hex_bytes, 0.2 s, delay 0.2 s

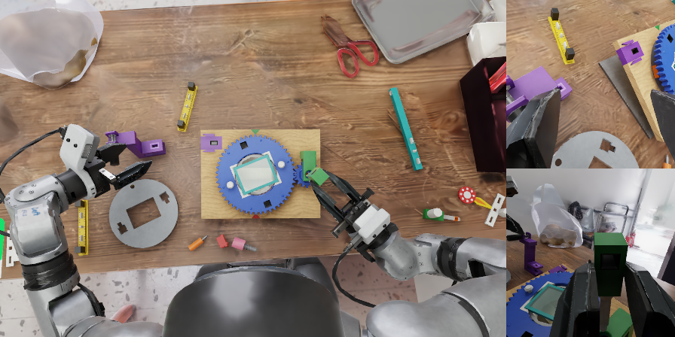R 108 551 119, -71 -17 69, 71 -18 68, 20. L -212 603 174, 62 53 58, 78 -33 -53, 67. Camera 737, 0 97 24, 100 0 0

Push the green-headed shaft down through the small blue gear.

7FA7FE7FF800800800FFF800800800800800800260
